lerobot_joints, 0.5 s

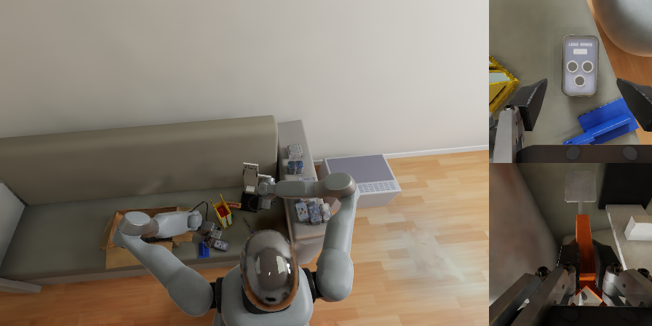R joints 30 65 -93 90 -26 -4 -57, 565 -112 200, 41 -10 -91, 25 97 1, 14. L joints -30 -44 113 -96 -28 -1 31, 343 207 87, -12 -31 -94, -93 37 0, 76. Camera -102 50 1534, 56 -3 -83, -9 -100 -3
{"right_j1.pos": 30.4, "right_j2.pos": 65.3, "right_j3.pos": -93.2, "right_j4.pos": 89.9, "right_j5.pos": -25.5, "right_j6.pos": -3.8, "right_j7.pos": -56.7, "right_grip.pos": 14, "left_j1.pos": -29.7, "left_j2.pos": -44.1, "left_j3.pos": 113.3, "left_j4.pos": -95.5, "left_j5.pos": -28.2, "left_j6.pos": -1.1, "left_j7.pos": 31.3, "left_grip.pos": 77}

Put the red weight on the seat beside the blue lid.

{"right_j1.pos": 32.1, "right_j2.pos": 57.0, "right_j3.pos": -82.3, "right_j4.pos": 99.0, "right_j5.pos": -4.3, "right_j6.pos": -2.4, "right_j7.pos": -58.4, "right_grip.pos": 0, "left_j1.pos": -42.4, "left_j2.pos": -35.4, "left_j3.pos": 106.9, "left_j4.pos": -98.5, "left_j5.pos": -39.5, "left_j6.pos": 3.6, "left_j7.pos": 48.1, "left_grip.pos": 77}
